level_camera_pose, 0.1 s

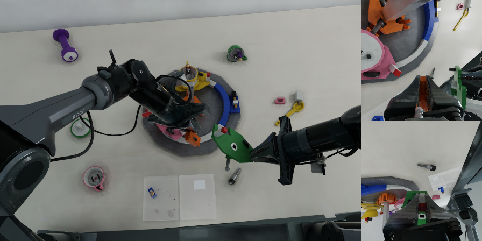R 157 594 190, -68 73 0, -21 -20 -96, 10. L 9 589 263, 56 82 -11, 81 -57 -14, 12. Camera 695, -4 90 43, 100 4 0
R539649298432573500479480404010 L502647316556582489581443486012

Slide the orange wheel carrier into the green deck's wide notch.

R533651295426568499478475406000 L505645320563577493577436493000
